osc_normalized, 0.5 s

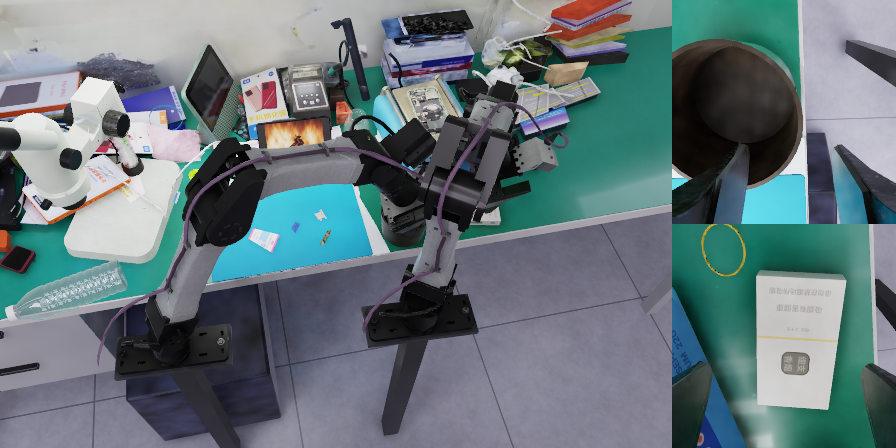R 236 -417 76, -1 -42 -91, -99 11 -4, 83. L 170 -236 103, 5 -53 -85, -100 -1 -5, 46. Camera -451 -8 1037, 56 -8 -83, -14 -99 0

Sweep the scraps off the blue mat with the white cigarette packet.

[-0.001, -0.001, -0.002, 0.006, -0.005, -0.002, -0.89, 0.000, 0.000, 0.002, -0.003, 0.002, 0.004, -0.03]
